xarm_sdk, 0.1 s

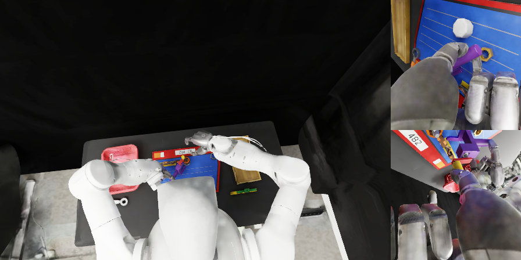R 482 -10 186, -2 42 -91, -94 -32 -13, 41, tips -52 -69 198, -49 -121 198, -26 -77 96, -8 -80 90, 10 -87 79. L 354 102 77, -41 -58 -70, 42 56 -71, 15, tips -44 83 191, -44 108 192, -25 79 99, -6 81 93, 14 87 83. Camera 62 -8 1295, 43 -3 -90, -9 -100 -1
right.set_servo_cartesian([482.0, -9.5, 186.3, -171.8, 23.7, -67.6])
right.set_gripper_position(365)
right.move_thumb(-52.5, -69.2, 198.1)
right.move_index(-49.5, -121.2, 198.1)
right.move_middle(-26.5, -77.1, 95.6)
right.move_ring(-8.4, -80.3, 90.4)
right.move_little(9.8, -86.6, 79.1)
left.set_servo_cartesian([353.5, 101.8, 77.5, -134.7, 0.7, 143.7])
left.set_gripper_position(132)
left.move_thumb(-44.0, 83.5, 190.6)
left.move_index(-43.5, 107.5, 191.8)
left.move_middle(-24.7, 79.3, 98.7)
left.move_ring(-5.5, 81.0, 93.1)
left.move_little(13.8, 86.8, 83.5)

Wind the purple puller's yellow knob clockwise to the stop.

right.set_servo_cartesian([491.6, -2.0, 169.2, -177.5, 13.2, -61.0])
right.set_gripper_position(356)
right.move_thumb(-52.8, -68.5, 198.2)
right.move_index(-49.8, -122.1, 198.3)
left.set_servo_cartesian([353.9, 100.0, 63.9, -134.9, 0.5, 143.9])
left.set_gripper_position(0)
left.move_thumb(-44.1, 83.3, 190.7)
